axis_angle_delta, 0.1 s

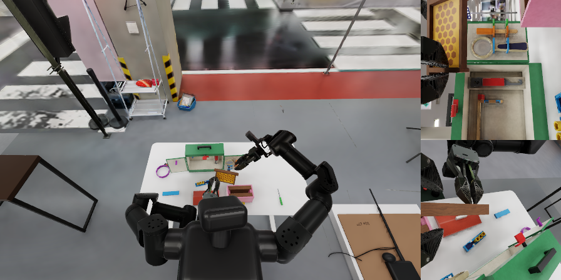R 446 -102 287, -22 74 -64, 84 -19 -50, 55. L 404 17 218, 97 -21 -9, 21 98 0, 8. Camera -114 14 1263, 62 3 -79, 2 -100 -2

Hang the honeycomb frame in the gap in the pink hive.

right position: 0.0 0.0 0.0; rotation: -0.48 0.27 0.83 0.1; gripper: 5.3
left gripper: 0.0
